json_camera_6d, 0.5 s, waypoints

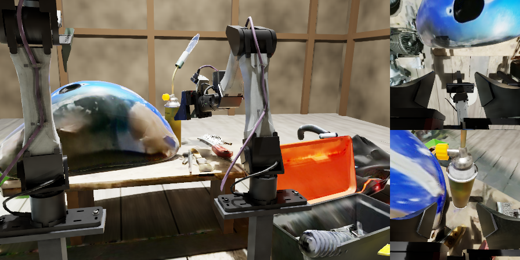R -37 -54 1133, -77 4 63, 62 -12 77, 87. L -391 -169 795, -11 74 66, 98 -4 21, 87. Camera 336, 1 -98 -22
{"right": {"position": [-0.037, -0.054, 1.133], "rotation": [-0.108, -0.992, -0.070, 0.624, -0.122, 0.772], "gripper": 0.087}, "left": {"position": [-0.391, -0.169, 0.795], "rotation": [-0.182, -0.670, 0.720, 0.977, -0.041, 0.209], "gripper": 0.087}}

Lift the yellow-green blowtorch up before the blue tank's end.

{"right": {"position": [-0.089, -0.068, 1.186], "rotation": [-0.103, -0.989, -0.108, 0.638, -0.149, 0.755], "gripper": 0.087}, "left": {"position": [-0.391, -0.169, 0.795], "rotation": [-0.182, -0.670, 0.720, 0.977, -0.041, 0.209], "gripper": 0.087}}
